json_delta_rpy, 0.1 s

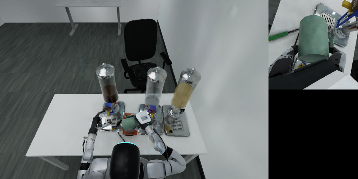R 324 -17 215, 17 51 -84, 89 29 35, 74, tips 12 90 173, 10 184 179, -1 112 104, -22 117 102, -41 127 102. L 333 174 258, 51 -84 15, 85 52 0, 90, tips 13 85 167, 17 196 177, 17 112 102, 38 117 97, 57 126 94. Camera -128 -36 1108, 65 2 -76, 4 -100 0

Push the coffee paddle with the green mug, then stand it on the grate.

{"right": {"position": {"x": 1.6, "y": 1.0, "z": 0.3}, "rotation": {"roll": 3.7, "pitch": 1.6, "yaw": -0.4}, "grip": 0.29}, "left": {"position": {"x": -7.0, "y": -0.2, "z": -8.1}, "rotation": {"roll": -3.1, "pitch": 0.7, "yaw": -0.7}, "grip": 1.00, "thumb": {"thumb_x": 0.0, "thumb_y": -0.9, "thumb_z": 0.0}}}
